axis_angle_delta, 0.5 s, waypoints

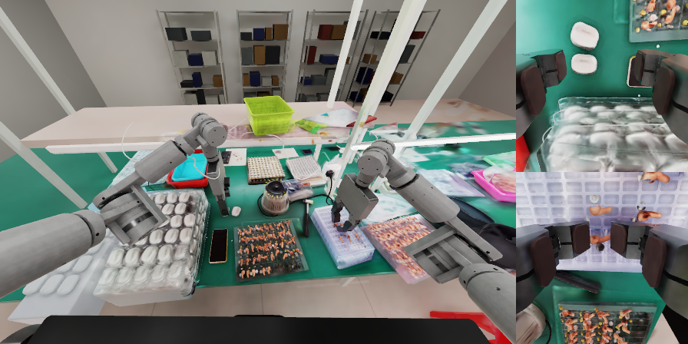R 517 -390 77, 0 0 -100, -99 -16 0, 26. L 600 167 136, 4 -5 -100, -100 -7 -4, 102. Base. Camera 60 -1 818, 76 1 -65, 1 -100 0

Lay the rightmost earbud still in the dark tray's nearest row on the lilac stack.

right position: -0.2 0.0 -0.9; rotation: -0.23 0.96 0.19 0.6; gripper: 4.6
left rotation: 0.95 0.16 0.28 0.1; gripper: 10.1
base: 0.0 0.0 -0.1
